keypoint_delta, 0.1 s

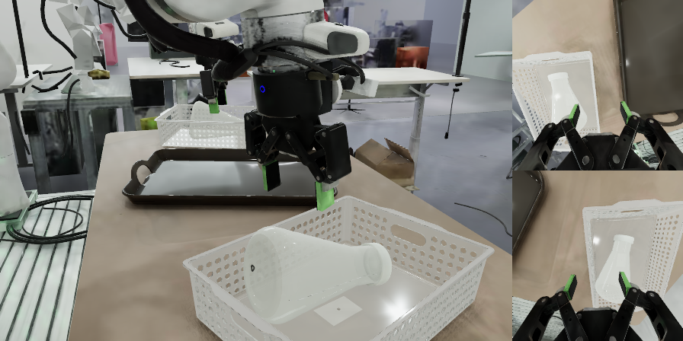R 52 214 502, 12 99 6, 65 -3 -76, 82. L -92 218 1072, 13 99 2, -15 4 -99, 81. Camera 327, 0 33 94, 100 0 0

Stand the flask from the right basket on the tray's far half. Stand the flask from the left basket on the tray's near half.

R536501499478499488467504480 L531500530472500500464504501
